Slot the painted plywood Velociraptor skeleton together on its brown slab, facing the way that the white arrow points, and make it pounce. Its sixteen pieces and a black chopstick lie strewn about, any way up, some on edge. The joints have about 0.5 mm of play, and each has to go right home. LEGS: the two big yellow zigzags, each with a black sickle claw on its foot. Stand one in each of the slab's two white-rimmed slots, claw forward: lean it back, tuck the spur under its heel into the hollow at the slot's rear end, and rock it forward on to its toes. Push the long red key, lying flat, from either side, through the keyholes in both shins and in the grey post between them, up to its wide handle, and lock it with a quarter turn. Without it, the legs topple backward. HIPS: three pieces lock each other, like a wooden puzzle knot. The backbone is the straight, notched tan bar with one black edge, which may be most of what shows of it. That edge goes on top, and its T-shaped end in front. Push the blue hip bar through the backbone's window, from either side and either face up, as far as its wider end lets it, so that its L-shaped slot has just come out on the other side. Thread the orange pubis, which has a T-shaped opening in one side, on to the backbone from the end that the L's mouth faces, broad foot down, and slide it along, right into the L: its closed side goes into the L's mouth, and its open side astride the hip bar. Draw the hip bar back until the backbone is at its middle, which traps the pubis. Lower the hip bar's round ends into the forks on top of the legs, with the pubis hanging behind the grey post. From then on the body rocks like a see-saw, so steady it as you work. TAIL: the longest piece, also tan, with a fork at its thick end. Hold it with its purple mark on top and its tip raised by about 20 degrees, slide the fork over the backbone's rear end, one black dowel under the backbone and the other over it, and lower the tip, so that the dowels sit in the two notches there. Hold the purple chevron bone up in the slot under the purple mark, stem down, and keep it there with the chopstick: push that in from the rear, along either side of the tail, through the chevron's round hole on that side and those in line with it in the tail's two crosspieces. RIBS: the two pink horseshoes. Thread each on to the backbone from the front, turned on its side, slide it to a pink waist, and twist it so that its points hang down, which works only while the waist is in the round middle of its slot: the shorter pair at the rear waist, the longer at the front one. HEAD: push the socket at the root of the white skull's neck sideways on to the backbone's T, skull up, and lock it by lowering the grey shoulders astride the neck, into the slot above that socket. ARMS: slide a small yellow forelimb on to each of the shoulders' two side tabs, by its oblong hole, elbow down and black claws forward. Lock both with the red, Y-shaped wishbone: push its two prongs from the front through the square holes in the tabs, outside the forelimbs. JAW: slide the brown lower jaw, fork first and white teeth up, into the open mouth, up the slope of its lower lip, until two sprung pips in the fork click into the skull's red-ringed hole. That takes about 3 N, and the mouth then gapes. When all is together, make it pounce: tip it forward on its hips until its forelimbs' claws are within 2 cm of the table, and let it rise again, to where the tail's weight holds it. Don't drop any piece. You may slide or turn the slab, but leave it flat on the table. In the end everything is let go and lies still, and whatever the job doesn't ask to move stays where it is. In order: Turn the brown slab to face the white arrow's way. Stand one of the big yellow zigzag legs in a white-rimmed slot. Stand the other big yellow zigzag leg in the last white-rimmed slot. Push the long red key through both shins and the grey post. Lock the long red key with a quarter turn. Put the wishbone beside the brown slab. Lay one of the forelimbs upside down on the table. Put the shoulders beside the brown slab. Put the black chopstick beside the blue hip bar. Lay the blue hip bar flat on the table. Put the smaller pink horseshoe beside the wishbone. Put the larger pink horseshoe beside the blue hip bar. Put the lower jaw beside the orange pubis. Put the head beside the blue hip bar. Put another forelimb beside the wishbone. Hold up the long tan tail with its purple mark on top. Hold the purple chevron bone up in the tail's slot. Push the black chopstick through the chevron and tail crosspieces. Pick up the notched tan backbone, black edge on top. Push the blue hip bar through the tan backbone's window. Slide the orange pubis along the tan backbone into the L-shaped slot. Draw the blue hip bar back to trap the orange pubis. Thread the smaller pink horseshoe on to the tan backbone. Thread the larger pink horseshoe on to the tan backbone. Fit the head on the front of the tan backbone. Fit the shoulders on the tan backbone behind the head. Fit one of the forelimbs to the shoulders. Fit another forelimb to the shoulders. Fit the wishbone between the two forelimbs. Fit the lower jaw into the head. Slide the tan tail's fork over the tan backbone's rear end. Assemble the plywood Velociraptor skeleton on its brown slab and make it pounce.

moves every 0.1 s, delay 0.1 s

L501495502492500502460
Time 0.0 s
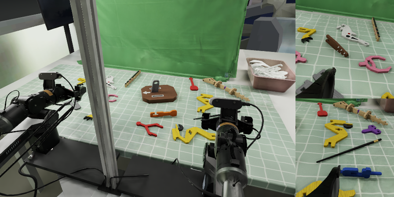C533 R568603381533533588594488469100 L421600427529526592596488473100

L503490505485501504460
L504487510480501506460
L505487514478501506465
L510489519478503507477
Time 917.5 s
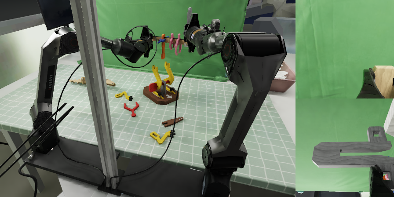C533 R540548461488501599503600499022 L503563492527498596496400499023

R500494499
R500495499
R500497499
hold
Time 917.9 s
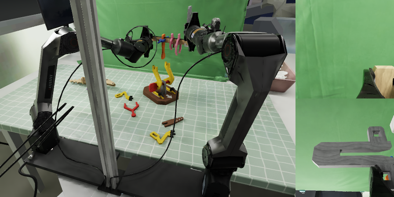C533 R540546461487500599503600501022 L503563492527498596496400499023

hold
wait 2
R502504499500502501490
R503507498
R504509497500503501490
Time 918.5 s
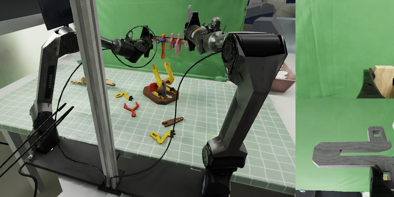C533 R541546461488499599503600502022 L503563492527498596496400499023

R503512498
R502514499
R502512499
R501513500
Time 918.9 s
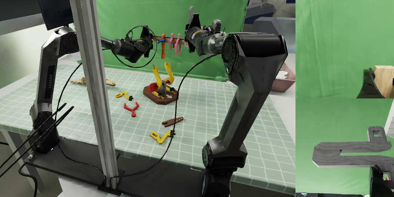C533 R541547460490498599502600503022 L503563492527498596496400499023

R501515500
R501514500
R501513501
R501511501
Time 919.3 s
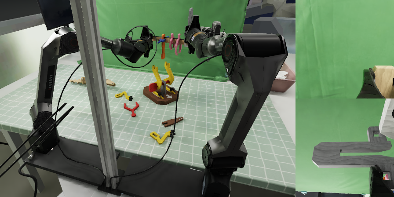C533 R541548460490497599502600503022 L503563492527498596496400499023

R501511501
R501511502
R501511502
R501510501
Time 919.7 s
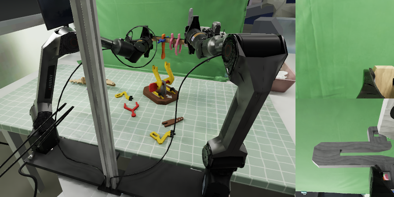C533 R541549460490497599502600503022 L503563492527498596496400499023

R500508501
R500505501
R500502501
hold
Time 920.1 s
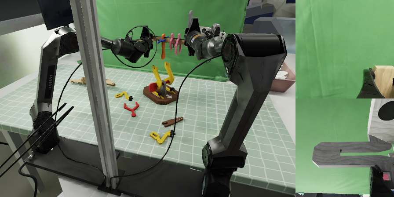C533 R541551460490499599502600501022 L503563492527498596496400499023

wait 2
R500503500
R500506501
R500507501
R500508501
R500508500
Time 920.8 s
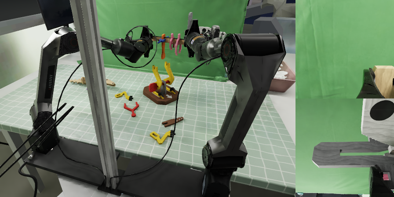C533 R541552460490499599502600501022 L503563492527498596496400499023

R500507500
R500507500
R500508500
R500507500
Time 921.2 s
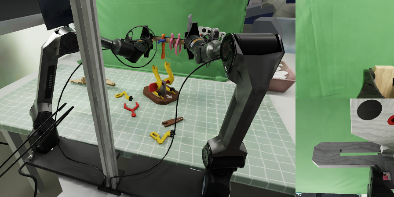C533 R541555460490499599502600501022 L503563492527498596496400499023

R500508500
R500508500
R500507500
R500508500
